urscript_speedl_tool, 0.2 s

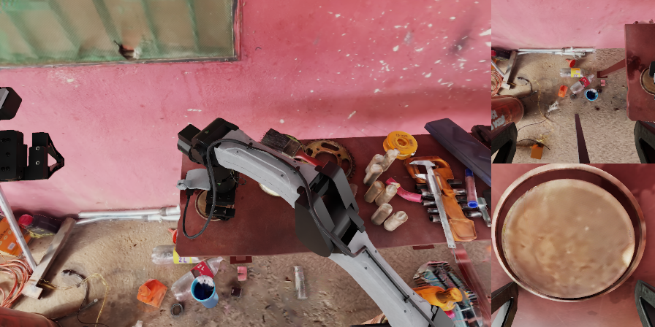R -49 679 337, 5 100 -3, 10 2 100, 98. L -353 388 259, -2 88 47, 100 -1 6, 98. Camera 693, 0 83 55, 100 0 0

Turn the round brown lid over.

speedl(in_tool([0.010, -0.008, 0.018, 0.05, -0.04, 0.00]), a=5) # right
rq_move(0) # right
speedl(in_tool([0.000, 0.000, 0.000, 0.00, 0.00, 0.00]), a=5) # left
rq_move(0) # left
